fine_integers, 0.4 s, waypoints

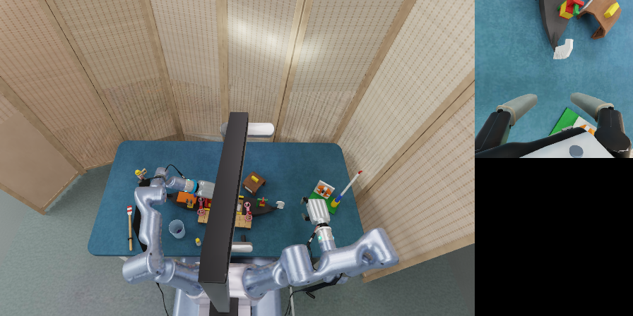R 297 -332 237, 36 30 -88, 92 5 40, 37, tips 3 70 132, 5 129 139, -7 87 84, -25 86 81, -44 91 80. L 434 120 55, 21 16 -96, -9 -98 -18, 16, tips -1 73 134, 1 114 141, 11 83 87, 29 83 82, 48 89 80. Camera -164 -31 1333, 55 0 -83, 2 -100 2
29694,-33223,23684,19852,22201,7409,3706,309,6958,13212,505,12904,13934,-690,8678,8373,-2515,8630,8084,-4429,9084,8016,43441,12020,5517,-29532,1556,-3085,1559,-71,7327,13434,113,11429,14131,1112,8285,8692,2897,8347,8226,4777,8948,8003

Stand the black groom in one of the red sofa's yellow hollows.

28241,-29914,21390,17229,23684,6659,3953,304,7037,13196,505,12902,13934,-690,8678,8372,-2514,8630,8084,-4429,9084,8015,43124,13223,9749,-29566,1476,-3178,2127,-71,7398,13409,114,11351,14098,1113,8285,8692,2896,8347,8226,4776,8948,8001
